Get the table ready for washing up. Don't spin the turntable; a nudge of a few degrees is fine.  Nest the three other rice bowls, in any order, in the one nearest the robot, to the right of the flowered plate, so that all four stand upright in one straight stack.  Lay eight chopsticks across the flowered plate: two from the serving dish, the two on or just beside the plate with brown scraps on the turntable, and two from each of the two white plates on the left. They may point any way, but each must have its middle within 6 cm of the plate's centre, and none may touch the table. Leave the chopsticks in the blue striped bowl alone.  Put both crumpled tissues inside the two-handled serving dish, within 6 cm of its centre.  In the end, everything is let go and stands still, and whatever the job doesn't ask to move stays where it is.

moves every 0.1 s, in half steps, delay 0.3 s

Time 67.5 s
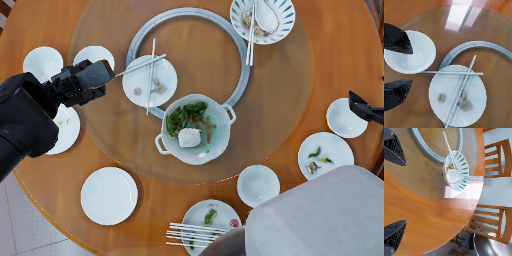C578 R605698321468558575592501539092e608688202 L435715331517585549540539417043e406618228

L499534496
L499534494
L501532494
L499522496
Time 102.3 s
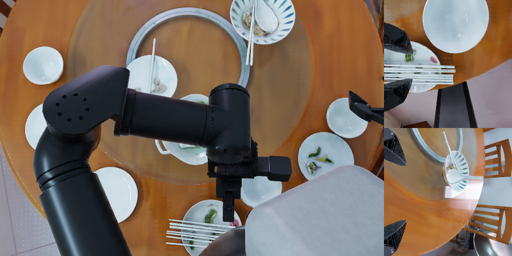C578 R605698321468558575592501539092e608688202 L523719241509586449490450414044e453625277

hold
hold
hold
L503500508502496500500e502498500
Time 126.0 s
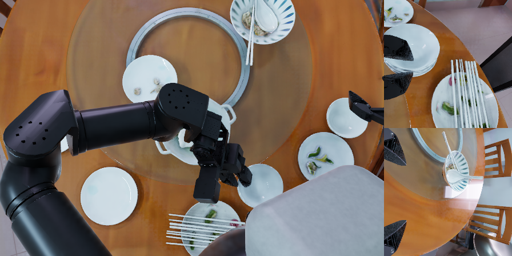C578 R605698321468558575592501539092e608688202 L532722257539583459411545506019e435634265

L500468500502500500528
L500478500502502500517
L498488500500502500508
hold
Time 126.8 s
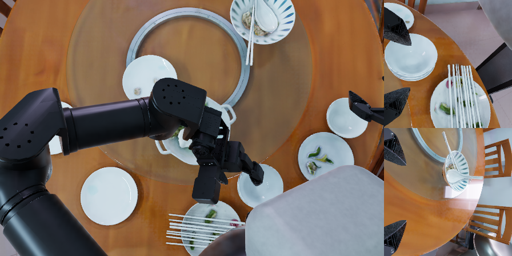C578 R605698321468558575592501539092e608688202 L532714257539583459411545506074e432630264

hold
L499498504498496500500e495502495
L498494512492484499500e480506483
L490488525486466498500e464512467
L478484539478450497500e447514448
L463480551470438498500e437516431
L443482561464428499500e433514416
L418486567460422498500e431510400
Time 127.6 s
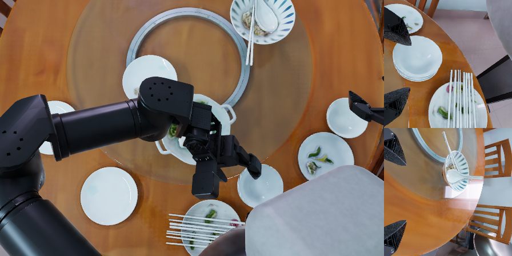C578 R605698321468558575592501539092e608688202 L531712260547579460412546488074e427631260

L392492566456418500500e433502386
L366496560451412503500e439492374
L347498543449412503500e446478367
L333496523449414501500e458466365
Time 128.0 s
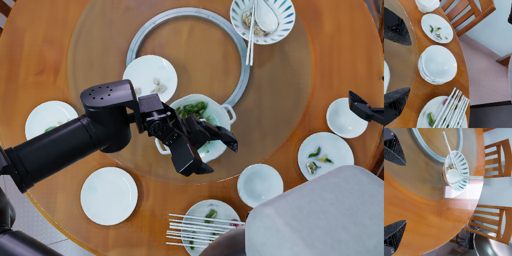C578 R605698321468558575592501539092e608688202 L518708273567568470433536435074e414633242

L326494504452418499500e472456367
L328490488454424500500e485448377
L336486475458430500500e495442388
L353478467464438499500e504440402
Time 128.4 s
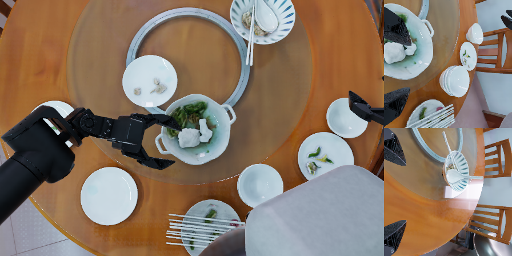C578 R605698321468558575592501539092e608688202 L488706281579561492486504401074e405628217

L374474462470446498500e510442417
L400476464476458499500e513448437
L429482470482470499500e512460455
L458488482490482501500e508476475
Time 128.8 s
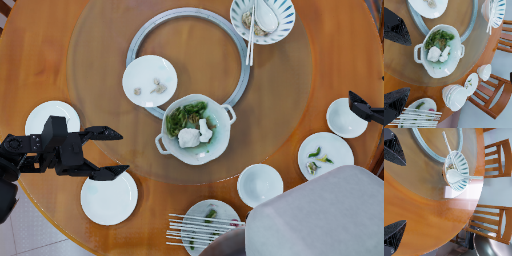C578 R605698321468558575592501539092e608688202 L457701276580559513533476409074e404617196

L483496492496494501500e504490488
L497500495
hold
hold
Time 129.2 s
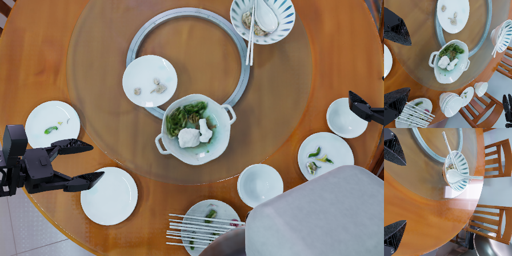C578 R605698321468558575592501539092e608688202 L444698272577561521549467419074e405610187

hold
R504504499501498496500e505498495
R513512492500494486500e517490482
R525524481498488473500e533480466
R530536470497480463500e545468450
R526546459496470457500e555456439
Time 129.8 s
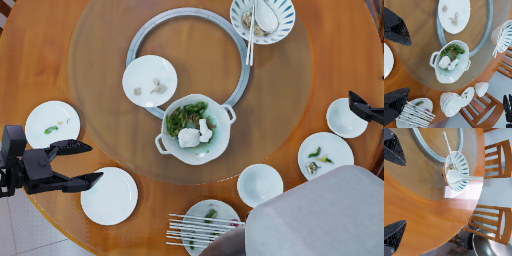C578 R606698321468558575592498540092e609687201 L444698271577561521549466420074e406610187

R523556449492464454500e561446436
R516562440490458452500e567436439
R504564430488452454500e566430445
R495566423485450460500e561428452
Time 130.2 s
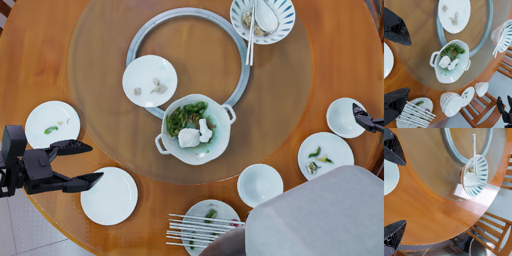C578 R611704315473566570580475555092e618681192 L444698271577561521549466420074e406610187

R485564419485450466500e554432463
R484556423485456474500e544438472
R485544433486466482500e533452480
R494528457491480489500e520470489
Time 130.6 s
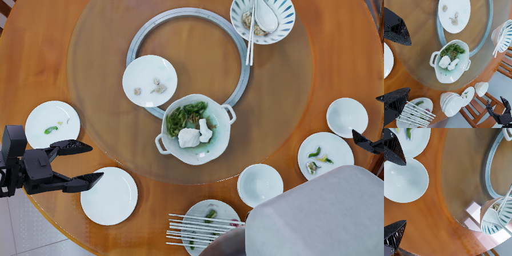C578 R611715302474579556545459579092e630668182 L444698271577561521549466420074e406610187

R497514481497492495500e509486495
R499506494
hold
hold
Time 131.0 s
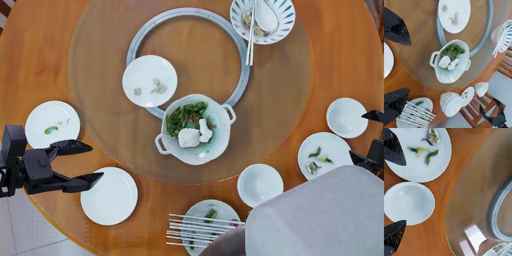C578 R608722292473585545523461589092e636660178 L444698271577561521549466420074e406610187

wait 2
R496530497500500500460
R491560495500500500460
R489560490498500502460
R494544501498500502461
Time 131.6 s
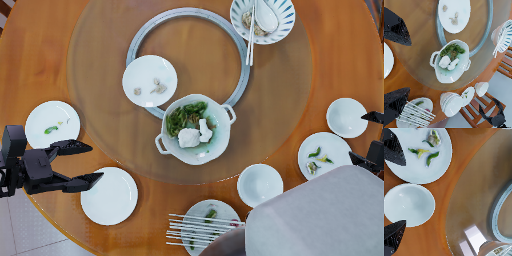C578 R608723292473585545523460589090e636659178 L444698271577561521549466420074e406610187

R502536514500500500475
R502526514500500500485
R501516508500500500495
R501506506500500500468
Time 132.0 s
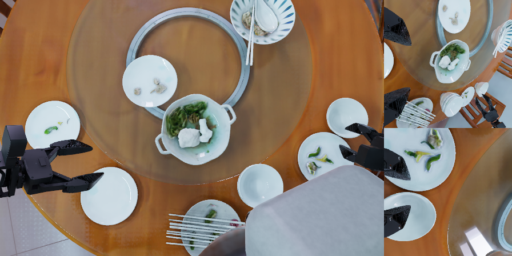C578 R607734291473585544523461589040e636661179 L444698271577561521549466420074e406610187

R500502502500500500469
R500500502500500500479
hold
hold
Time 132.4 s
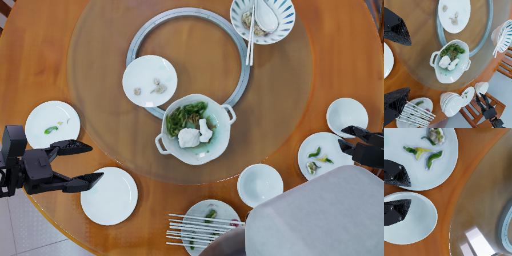C578 R607737293473586544523461589012e636662181 L444698271577561521549466420074e406610187

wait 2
R500490500
R500480500
R500452502
R502430502
R501416504
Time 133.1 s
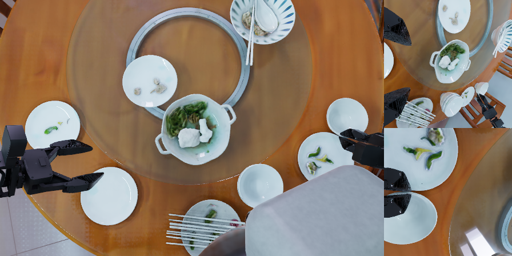C578 R607736292473586544523462590003e636662181 L444698271577561521549466420074e406610187

R503414505
R501446504
R501480504
hold
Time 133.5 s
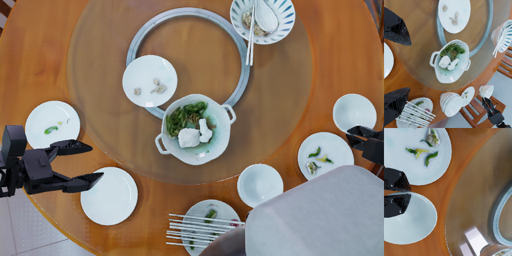C578 R607723292473586543523462590003e637660180 L444698271577561521549466420074e406610187

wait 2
R488494502502494500498e504498503
R449484505506476501498e520496519
R397474502508450503498e539492540
R357466486510430503498e554490562
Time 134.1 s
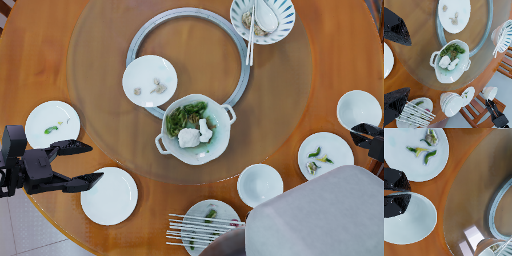C578 R607719293473586544522461590003e638660180 L444698271577561521549466420074e406610187

R340462460510416501498e562482577
R341464423508408501498e565474588
R362470392506404501498e562464591
R393478368504408499498e554458590
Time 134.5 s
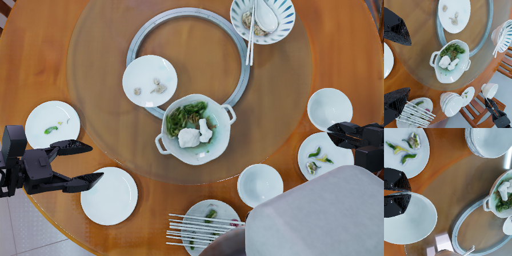C578 R585714291456583534488457589003e646657189 L444698271577561521549466420074e406610187

R430484363502416498498e545456585
R461488371498428498498e534458573
R486494399499446496498e524466558
R496496439498466498498e513478536
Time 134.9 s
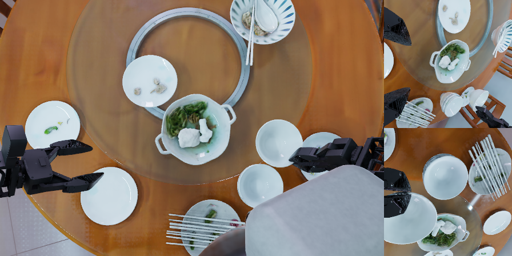C578 R559708268443582503436453561003e657651206 L444698271577561521549466420074e406610187

R500498474498486500498e504492517
hold
hold
hold
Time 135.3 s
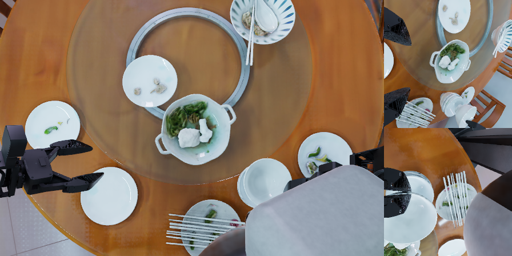C578 R556707251446583483419455537003e662645216 L444698271577561521549466420074e406610187

hold
R500530498
R499560496
R501562492
R499544494
R498536498
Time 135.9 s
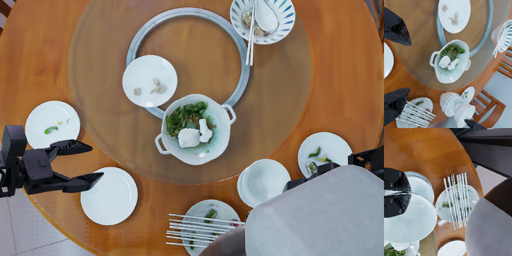C578 R556711251446583484419455537003e662645217 L444698271577561521549466420074e406610187

R496530499
R498526500
R498512500500500502518
R498502500500500500518
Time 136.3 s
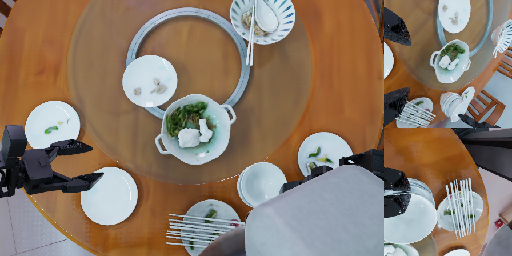C578 R556720250447583483418455537003e661647217 L444698271577561521549466420074e406610187

R498500500500500500514
R498500500500500500505
hold
hold
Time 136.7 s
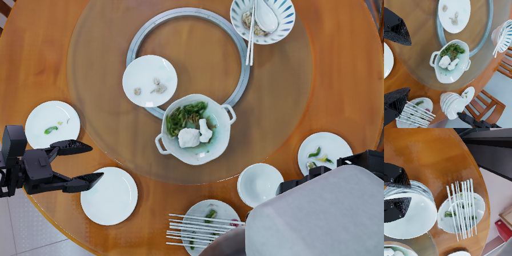C578 R556722250446583483419455537016e660649217 L444698271577561521549466420074e406610187

hold
R505478497
R511456493
R511442495500500500540
R506442499500500498540
R504466501502500498540
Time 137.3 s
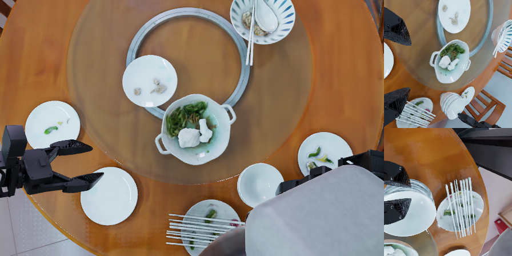C578 R556719250446582483419455537019e661647217 L444698271577561521549466420074e406610187

R502488500502498500527
R500500500500500500516
R500500502500500500508
hold
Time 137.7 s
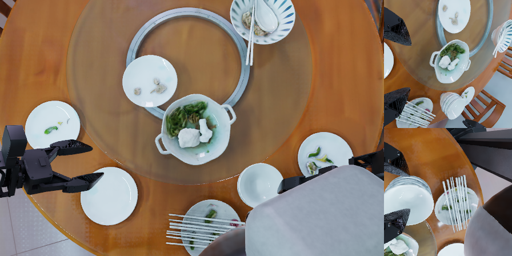C578 R557710249446583483419455537062e662643216 L444698271577561521549466420074e406610187

hold
hold
hold
R504502513498506500500e500502498
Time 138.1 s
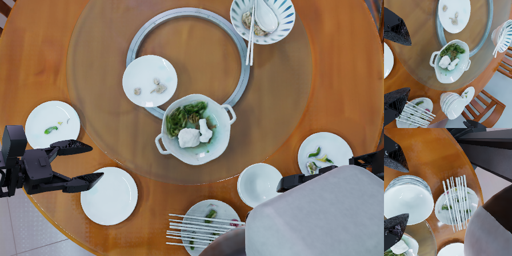C578 R557710249446583483419455537073e662643215 L444698271577561521549466420074e406610187

R517502549494522497500e495508491
R537502596489544494500e491518481
R561498630480562495500e485526474
R583490643474576498500e482532469
R604480640469582504500e477536464
R613470619464582513500e475538462
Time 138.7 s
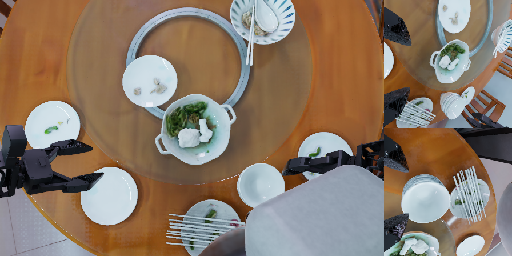C578 R562711261445583488428460557073e661645213 L444698271577561521549466420074e406610187

R612464596460580523500e472536466
R601460569462570527500e472534470
R586460546468558530500e475530474
R563464529476542527500e479522479
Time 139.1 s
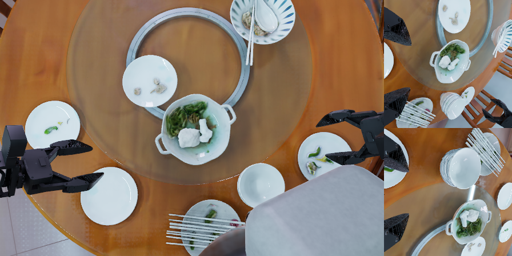C578 R582706286437578501475478594073e657652207 L444698271577561521549466420074e406610187

R540476514486526516500e488514488
R517488506495510507500e495506495
R504496503
hold
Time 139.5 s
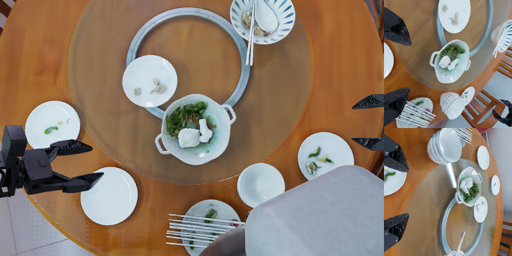C578 R597699294425566510513499599073e652657202 L444698271577561521549466420074e406610187

hold
hold
hold
hold
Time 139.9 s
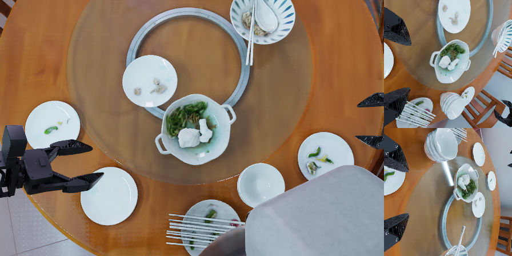C578 R598698294424564512515500599073e652658202 L444698271577561521549466420074e406610187

hold
hold
hold
hold
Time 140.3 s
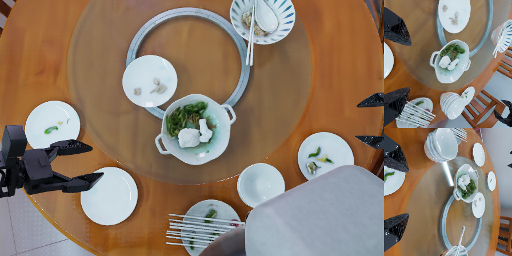C578 R598698294424564511515501599073e652658202 L444698271577561521549466420074e406610187

hold
hold
hold
hold
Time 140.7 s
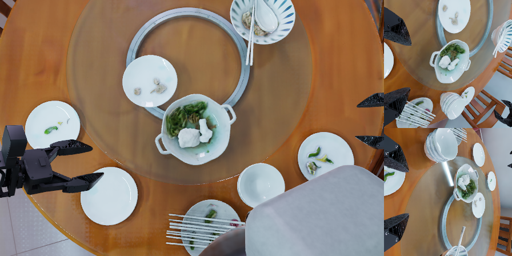C578 R598698294424564511515501599073e652658202 L444698271577561521549466420074e406610187

done
